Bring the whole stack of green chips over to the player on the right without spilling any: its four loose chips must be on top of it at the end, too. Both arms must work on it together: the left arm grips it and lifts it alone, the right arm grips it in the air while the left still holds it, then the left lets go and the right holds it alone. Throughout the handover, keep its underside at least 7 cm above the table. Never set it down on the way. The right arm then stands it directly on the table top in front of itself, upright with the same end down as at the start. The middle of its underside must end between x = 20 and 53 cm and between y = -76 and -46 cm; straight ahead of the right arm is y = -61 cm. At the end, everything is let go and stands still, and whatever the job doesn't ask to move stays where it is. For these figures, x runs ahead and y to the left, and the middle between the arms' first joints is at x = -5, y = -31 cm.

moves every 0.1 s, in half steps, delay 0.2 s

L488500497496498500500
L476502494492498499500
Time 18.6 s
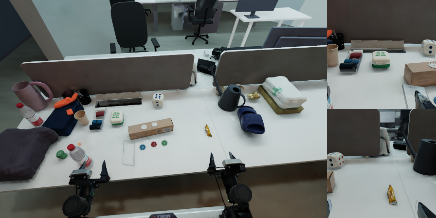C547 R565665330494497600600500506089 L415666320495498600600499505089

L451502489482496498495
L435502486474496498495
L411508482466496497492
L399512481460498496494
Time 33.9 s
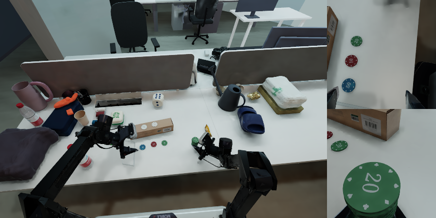C547 R545704362431540560567503574039 L462662339569570520527500404070

R511528509504508496490
R509516509504506496490
R509514507502506496490
R508510505
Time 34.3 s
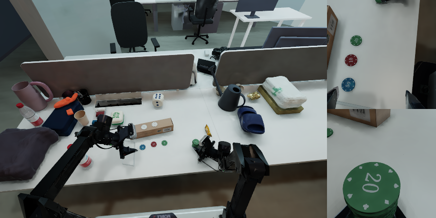C547 R545710363432539562568502573039 L462662339570569519527500404070

R508506505502504496490
R508506505500504496524
R508506503500504498524
R508508501500504498517
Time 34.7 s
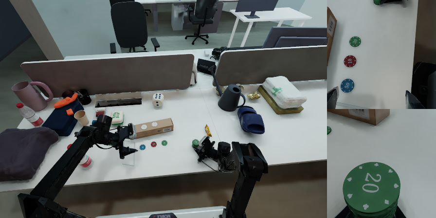C547 R545711364433539563569502573045 L462662339570569519526499404070

R506510499
R504508500
R504506500
R504504500
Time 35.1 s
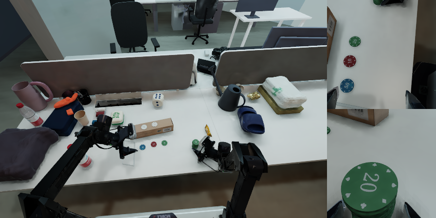C547 R546711364433539563569501572062 L462662339570569518526499404070

hold
hold
hold
hold
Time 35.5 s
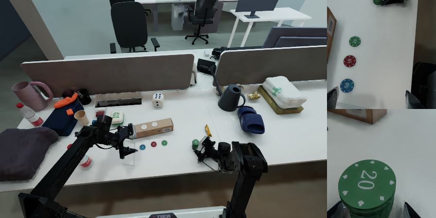C547 R546711364434539564570501572062 L462662339570569518526499404070

R507496493
R515490485
R529468471500500500505
R536450459500498500505
R536438455500496502505
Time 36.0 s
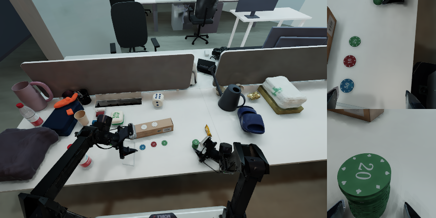C547 R550710362436540565571500570064 L462662339570569518526499404070

R531438453
R517454463498494502500
R509470473496494502500
R500486484498496502500
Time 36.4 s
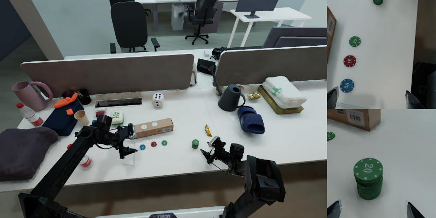C547 R557698355436539566572499570068 L462662339570569518526499404070

R497492492
R494496495
R494494497
R494494497
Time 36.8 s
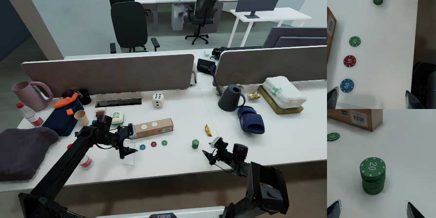C547 R558697354436541565571500570068 L462662339570569518526499404070

R494494497
R496496498
R496498498
hold
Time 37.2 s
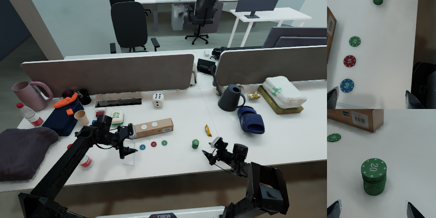C547 R558696353435540565571500571068 L462662339570569518526499404070

hold
hold
hold
hold
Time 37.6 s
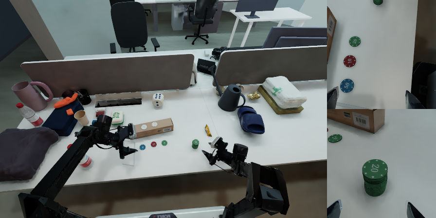C547 R557696353435539565570500571068 L462662339570569518526499404070

hold
hold
hold
hold
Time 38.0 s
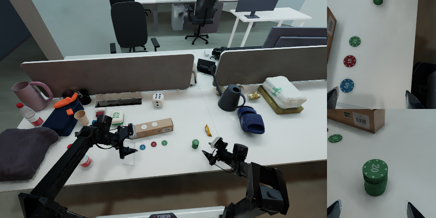C547 R557696353435540565570500571068 L462662339570569518526499404070

hold
hold
hold
hold
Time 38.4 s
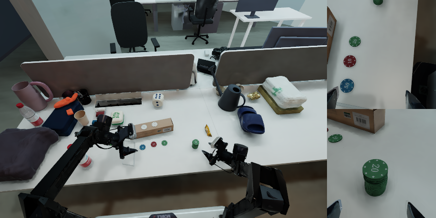C547 R557696353435540565570500571068 L462662339570569518526499404070

done
